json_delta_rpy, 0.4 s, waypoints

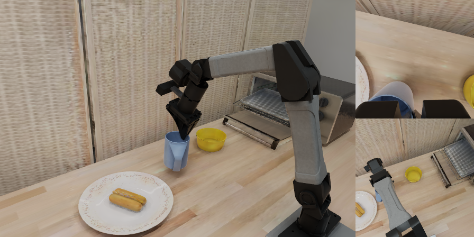R 415 74 125, 41 11 -91, 25 -97 -1, 3. Camera -177 596 557, 70 -58 -42, -62 -78 4

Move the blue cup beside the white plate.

{"arm": {"position": {"x": 25.4, "y": 9.6, "z": -16.3}, "rotation": {"roll": -0.2, "pitch": 1.2, "yaw": 0.0}, "grip": 0.00}}
